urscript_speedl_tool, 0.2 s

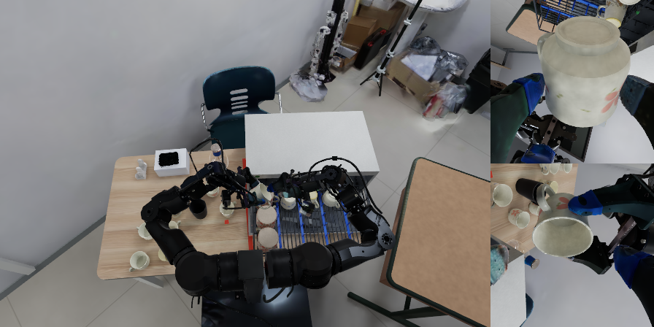R 81 873 386, -86 51 -2, -50 -85 -19, 91. L 34 898 393, 71 70 -2, -19 22 96, 66. Camera 1263, -2 87 49, 100 2 0

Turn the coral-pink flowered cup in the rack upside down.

speedl(in_tool([0.019, -0.114, 0.003, -0.11, -0.68, 0.18]), a=5) # right
rq_move(1) # right
speedl(in_tool([-0.038, 0.091, 0.008, -0.13, -0.42, -0.84]), a=5) # left
rq_move(184) # left
